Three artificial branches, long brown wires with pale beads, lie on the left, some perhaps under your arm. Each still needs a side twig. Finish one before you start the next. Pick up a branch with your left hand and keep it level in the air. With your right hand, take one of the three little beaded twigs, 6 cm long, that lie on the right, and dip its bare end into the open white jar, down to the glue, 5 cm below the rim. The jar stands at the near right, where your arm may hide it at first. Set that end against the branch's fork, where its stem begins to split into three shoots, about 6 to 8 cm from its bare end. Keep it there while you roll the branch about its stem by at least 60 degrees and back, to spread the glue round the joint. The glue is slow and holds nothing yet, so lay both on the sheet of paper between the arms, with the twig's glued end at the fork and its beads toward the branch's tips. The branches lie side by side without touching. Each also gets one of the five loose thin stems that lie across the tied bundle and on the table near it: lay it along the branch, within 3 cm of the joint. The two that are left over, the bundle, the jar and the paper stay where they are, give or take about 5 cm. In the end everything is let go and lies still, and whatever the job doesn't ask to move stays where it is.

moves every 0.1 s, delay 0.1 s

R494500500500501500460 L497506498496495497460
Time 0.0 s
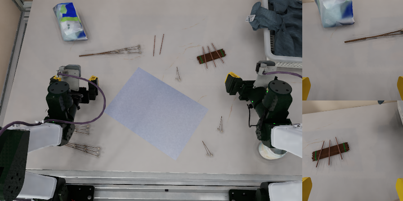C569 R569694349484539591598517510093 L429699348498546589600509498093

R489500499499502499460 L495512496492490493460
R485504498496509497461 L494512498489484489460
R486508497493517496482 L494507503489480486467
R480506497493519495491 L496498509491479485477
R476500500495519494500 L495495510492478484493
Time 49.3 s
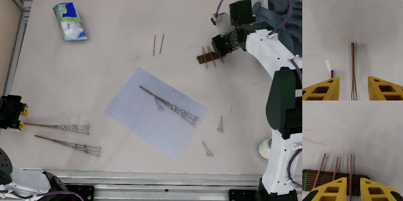C569 R553705383481589542591500541013 L388700310507600500512499599028

R489506515
R490505510501501500500
R490506508
R491505506
R492504506
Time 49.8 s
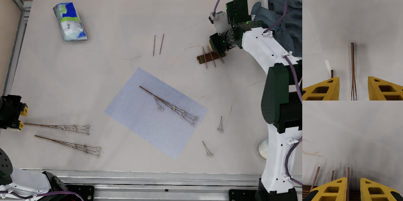C569 R551708387481588543591500541013 L388700310507600500512499599028

R493506505
R494508503
R494511501
R494513499498501500500
R495513497
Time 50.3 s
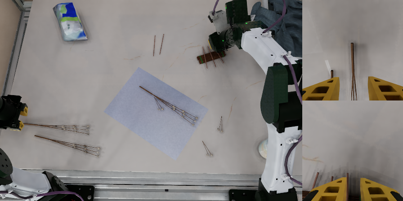C569 R551708388481587545591499541013 L388700310507600500512499599028

R495513497497501500500
R495511497
R495510497
R495510497
R495510497
R495509497
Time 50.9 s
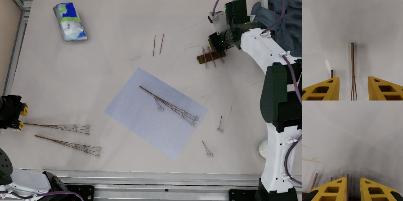C569 R551710388481588544591500541013 L388700310507600500512499599028

R496505498
R498502499
hold
hold
hold
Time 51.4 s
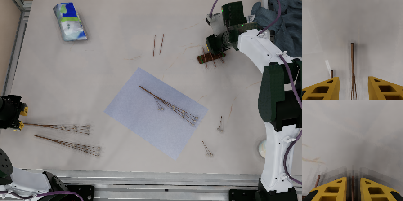C569 R550712387481588543592500540013 L388700310507600500512499599028

R501499500500499500487
R501499500500499500487
hold
hold
hold
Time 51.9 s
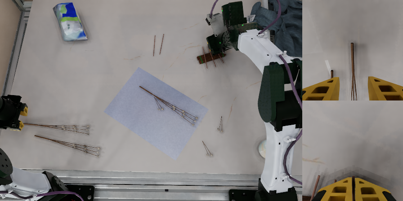C569 R550712387481588543592500540001 L388700310507600500512499599028

hold
R501493500
R501488500
R501477496498500499499
R502465493497499499499
R485455488501495500499
R467447484506490502499
R456451477507488502499
R451457473508486503499
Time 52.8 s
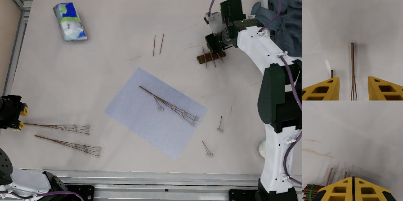C569 R544705383479589540589501545001 L388700310507600500512499599028

R454468472507486503499
R471476483506491503499
R472477485506491503499
R469474484507490504499
R461472478507488504499
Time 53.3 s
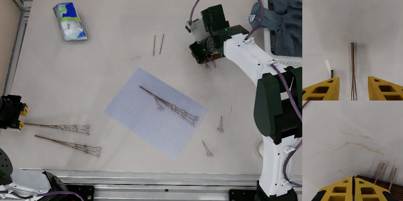C569 R532704375475589538584500554001 L388700310507600500512499599028

R466470483507490505499
R465469484507490505499
R466471483507490505499
R461473477506489505499
R466474481506490505499
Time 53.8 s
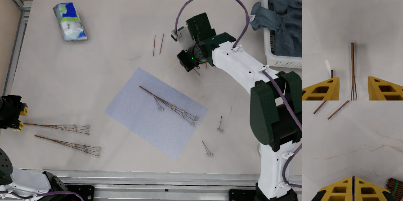C569 R518704366471589535577500564001 L388700310507600500512499599028

R466473481506490506499
R466472481506490506499
R461472477506488506499
R466472481506490506499
R465472481506490507499
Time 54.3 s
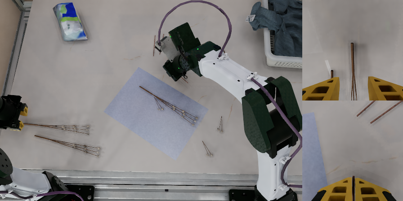C569 R505704358466588532569500573001 L388700310507600500512499599028

R465472481506490507499
R459472478507488507499
R466472482506490507499
R467480483506490508499
R471486487506492508499
